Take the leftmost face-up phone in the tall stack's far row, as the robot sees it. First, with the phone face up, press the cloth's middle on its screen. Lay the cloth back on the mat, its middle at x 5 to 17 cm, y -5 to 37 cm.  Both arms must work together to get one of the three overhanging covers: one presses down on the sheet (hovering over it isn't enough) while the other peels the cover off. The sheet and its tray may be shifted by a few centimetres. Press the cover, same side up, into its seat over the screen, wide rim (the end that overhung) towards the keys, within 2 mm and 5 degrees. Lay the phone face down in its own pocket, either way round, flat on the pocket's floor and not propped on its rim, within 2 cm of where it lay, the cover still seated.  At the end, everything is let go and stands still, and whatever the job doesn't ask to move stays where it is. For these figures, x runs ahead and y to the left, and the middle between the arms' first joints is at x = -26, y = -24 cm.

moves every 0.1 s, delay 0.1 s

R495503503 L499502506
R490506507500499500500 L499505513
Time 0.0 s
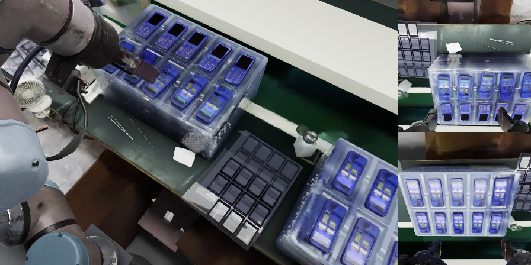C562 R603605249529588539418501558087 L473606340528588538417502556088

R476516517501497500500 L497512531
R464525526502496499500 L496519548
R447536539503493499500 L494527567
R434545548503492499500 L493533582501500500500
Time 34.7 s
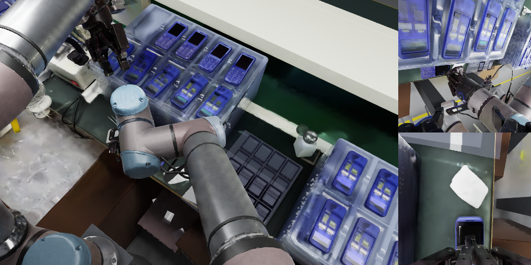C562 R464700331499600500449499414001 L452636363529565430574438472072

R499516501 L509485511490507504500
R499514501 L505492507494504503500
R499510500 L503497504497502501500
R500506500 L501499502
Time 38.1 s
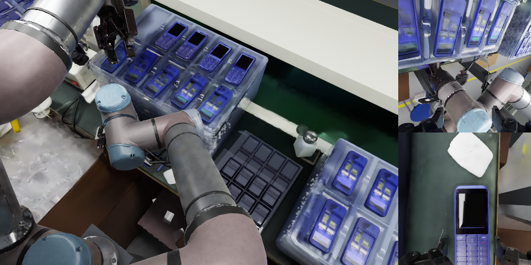C562 R453708338500600500449500414070 L455631366521559422574439474072

R500502499500500500460
R500502499500500500460
hold
R500501500500500500460
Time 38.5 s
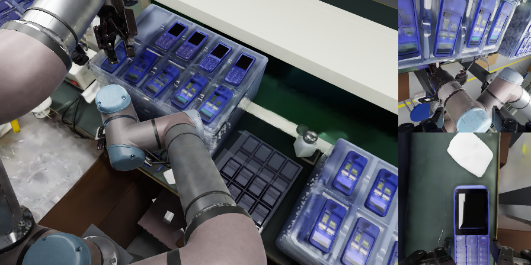C562 R453708338500600500449500414056 L455631366521559422574439474072

R500498499499500500460
R500498499499500500460
R500498499499500500460
R500498499
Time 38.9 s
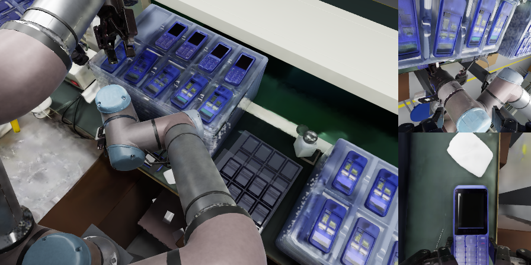C562 R453708337500600500449500414052 L455631366521559422574439474072

R500498500
R500498500
R500498500
R500498501
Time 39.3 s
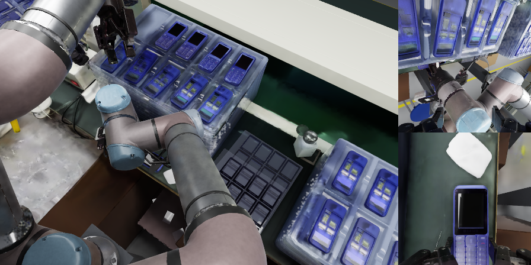C562 R453708337501600499449499414052 L455631366521559422574439474072

R500498501
R500498501
R500492501
R500485501
R500467500502500501490
R501452500503500501490
R504437496514498503490
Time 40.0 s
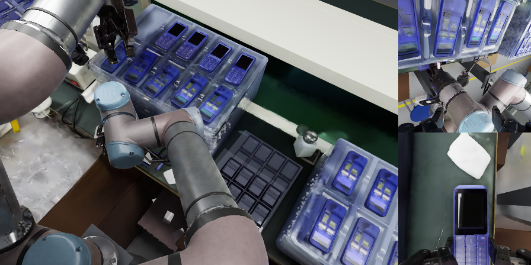C562 R453705337500600499449499414052 L455631366521559422574439474072

R508427493523497505490
R512417489536495507490
R516409486546495509490
R517409485552495510490
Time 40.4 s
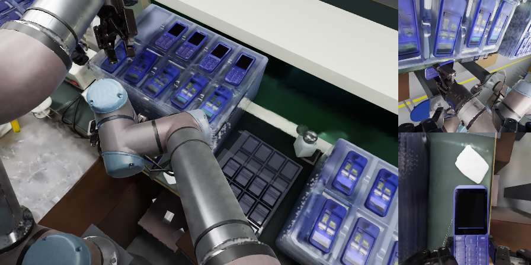C562 R454688336496599516451512414052 L455631366521559422574439474072

R517411485555495511490
R515417486556497512490
R513423487556498513490
R511428488557499514490 L503501495498500500500
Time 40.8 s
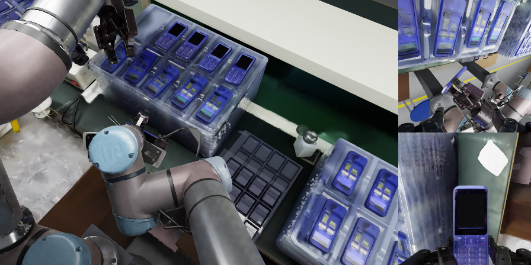C562 R458667334486581557451544425052 L455631366521559422574439474072

R510432488558499514490 L506502489496500499500
R509434488559500514490 L511503478492500498500
R509436488560500515490 L516503469488500497500
R509438487558500514490 L519503462486500497500
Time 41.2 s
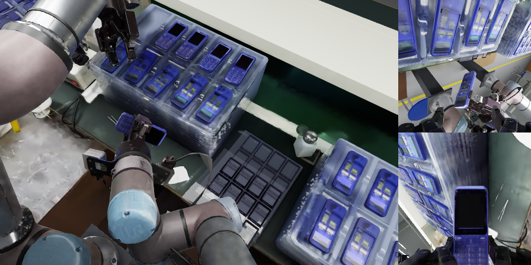C562 R460650333478545586445568451052 L456631364521556420574437476072

R509440487557500514490 L521503458484500496500
R509448487551500513490 L522503456484500496500
R508456487544500511490 L522503455484500496500
R506468489533500509490 L522503455484500496500
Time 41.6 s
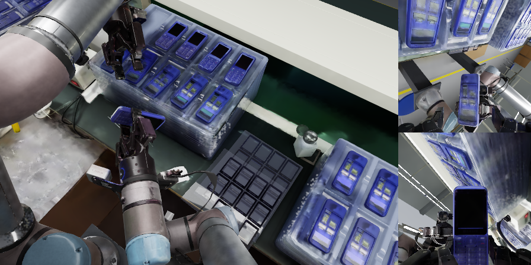C562 R461635331475500597437576484052 L461632354523545414572432484072

R504478492524500506490 L521503456484501496500
R503488494514500504490 L518502463486501497500
R501494497508500502490 L515502469489500497500
R501498498504500501490 L510501479492500498500
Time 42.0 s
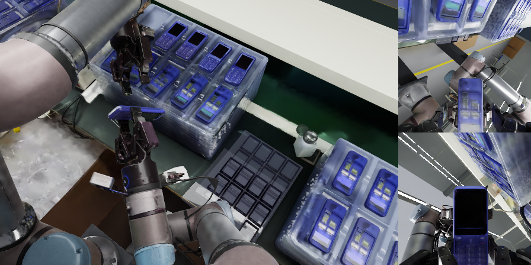C562 R463628329476476594432574501052 L466633344524532408570429493072

L506500487496500499500
L503500493
L501499496
L500499498
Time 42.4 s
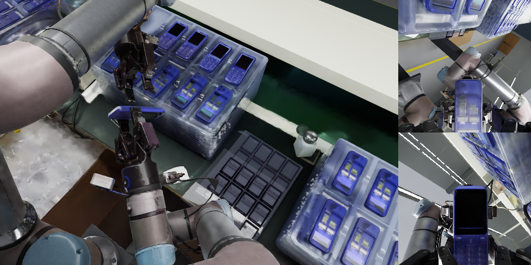C562 R463628329476474593432573503052 L468633341524528407569428496072

hold
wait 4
L502502493
L504504486499500500500
L506506478
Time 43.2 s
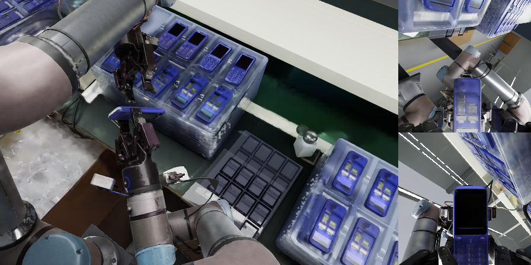C562 R463628329476474593432573503052 L468633340524528407569428496072

L507508473499501499500
L507507474
L506507476
L505505483
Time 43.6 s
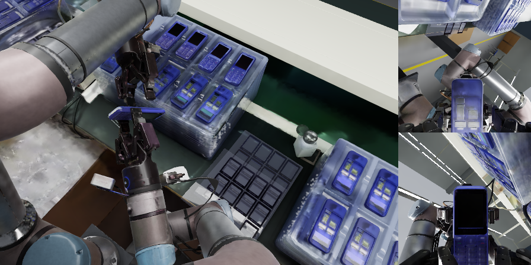C562 R463628329476474594432573503052 L469635334524527407569427497072

L503504489
L502502495
L501501498
L501501499500500500460
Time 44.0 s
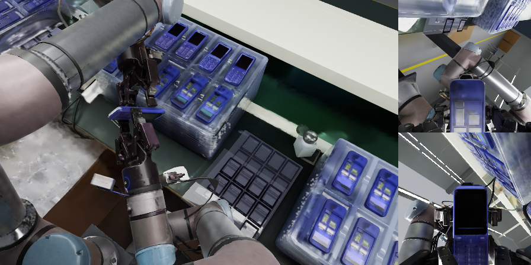C562 R463628329476474594432573503052 L470635331523526406568427496072

L501501499500500500460
L501501500500500500460
hold
L500500500500500500460
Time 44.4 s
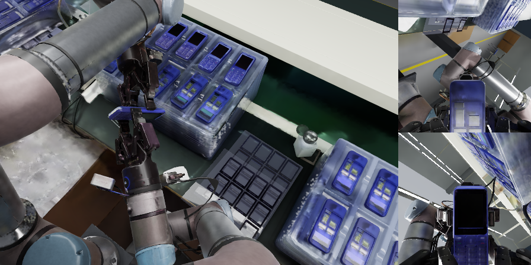C562 R463628329476474594432573503052 L470636330523526406568427496056

L500500500500499500460
L500500500500499500460
R499500500500500500524 L500500500500499500460
R499500500500500500524
